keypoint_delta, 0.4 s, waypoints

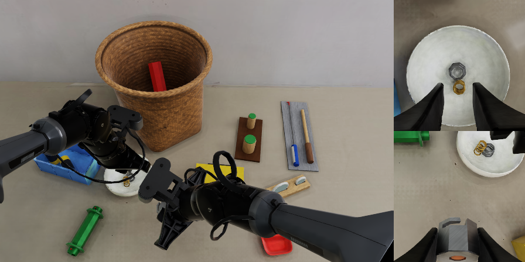R -59 621 297, -44 84 33, 45 -11 89, 33. L -168 646 416, 10 97 22, 92 0 -39, 25. Camera 723, 0 78 63, 100 0 0

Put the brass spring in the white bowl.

R454583478457427572433437511 L499492500506499501497499504
